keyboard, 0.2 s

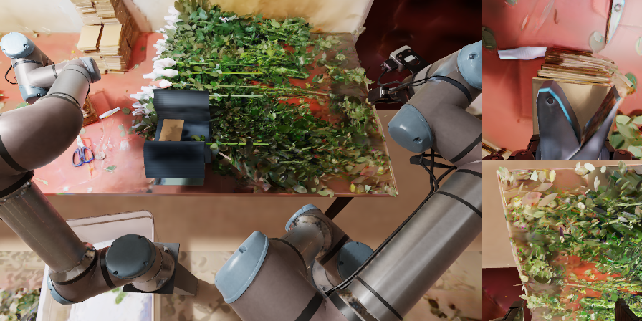R 389 581 489, 3 87 50, -100 1 5, 88. L -680 840 774, -15 93 35, -84 7 -55, 57. Camera 1795, 0 88 47, 100 0 0

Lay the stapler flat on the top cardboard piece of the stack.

L> x41
